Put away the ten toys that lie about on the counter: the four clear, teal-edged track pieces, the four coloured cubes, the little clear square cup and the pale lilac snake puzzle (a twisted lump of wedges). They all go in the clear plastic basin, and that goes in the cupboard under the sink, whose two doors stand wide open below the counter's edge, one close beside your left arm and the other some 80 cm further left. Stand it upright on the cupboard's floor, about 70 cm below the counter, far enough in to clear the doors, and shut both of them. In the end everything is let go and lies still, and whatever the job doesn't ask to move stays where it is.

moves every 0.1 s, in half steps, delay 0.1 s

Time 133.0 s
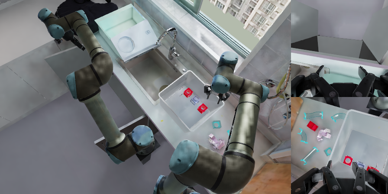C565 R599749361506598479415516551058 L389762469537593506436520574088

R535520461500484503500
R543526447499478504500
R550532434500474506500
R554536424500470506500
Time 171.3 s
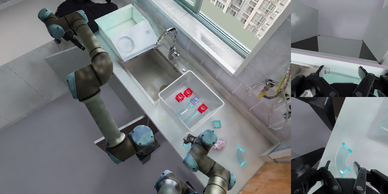C565 R573792298500600500552500585065 L389762469537593506436520575088

R499534499
R499534499
R499532499
R499530499
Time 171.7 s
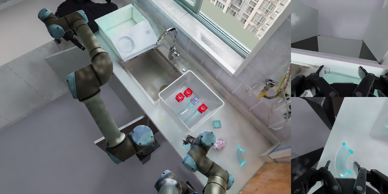C565 R573797298500600500552500585065 L389762469537593506436520575088

R500526500
R499522499
R499518499
R499514499
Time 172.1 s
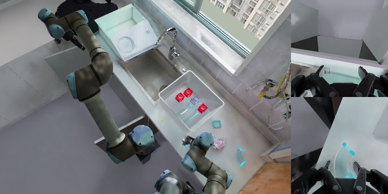C565 R573802298500600500552500585065 L389762469537593506436520575088

R499508499500500500460
R499504499500500500460
R499502499500500500460
R499502499500500500460
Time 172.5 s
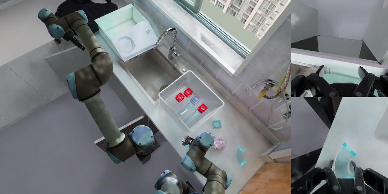C565 R573803298500600500552500585044 L389762469537593506436520575088

R499502499500500500461
R499500499500500500461
R499500499500500500461
hold
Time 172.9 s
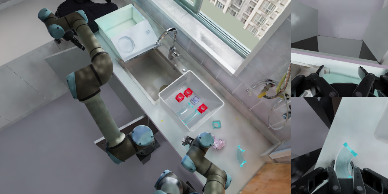C565 R573803298500600500552500585040 L389762469537593506436520575088

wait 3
R500490500
R500478500
R500466500
R501464501
R501466501
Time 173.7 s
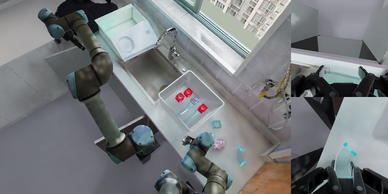C565 R572799298500600500552500585040 L389762469537593506436520575088

R501474501
R501486501
R501496501
hold
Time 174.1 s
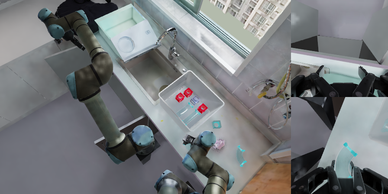C565 R572795298500600500552500585040 L389762469537593506436520575088

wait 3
R503492503
R509470511
R514438522497500500490
R519406532497498500490
R519378532
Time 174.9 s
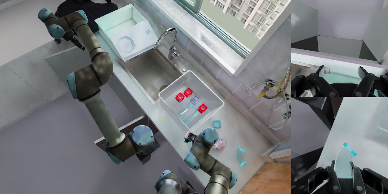C565 R574788301500600500552501585040 L389762469537593506436520575088

R516356527499496501490
R507340518
R497332506497496503490
R487334493497496500490
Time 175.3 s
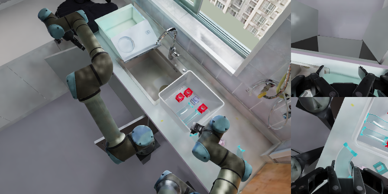C565 R577762305499600498551502586040 L389762469537593506436520575088

R480346480497496500490
R477368475497496500490
R480396475
R486436483
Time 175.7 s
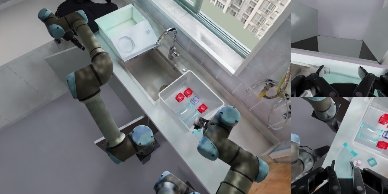C565 R573733301498600496549504587040 L389762469537593506436520575088

R491472492
R497492497
hold
hold
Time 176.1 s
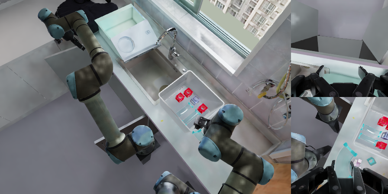C565 R572730300498600496548504587040 L389762469537593506436520575088

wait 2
R504504510500494500490
R513520538501482501490
R525542580501464501490
R530570618503446500490
R527598647503432500490
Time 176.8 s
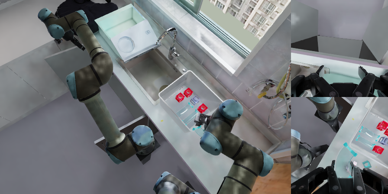C565 R575734309499600497535504593040 L389762469537593506436520575088

R518624662503424500490
R502648667501418501490
R484664660501416501490
R471672645503418500490
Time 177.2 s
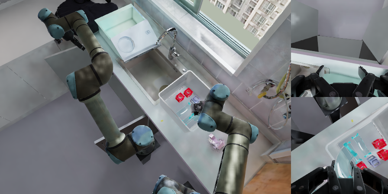C565 R578757339500600498488502599040 L389762469537593506436520575088

R459668622503426500490
R454652593503436500490
R458624563500450500490
R471580536500468500490
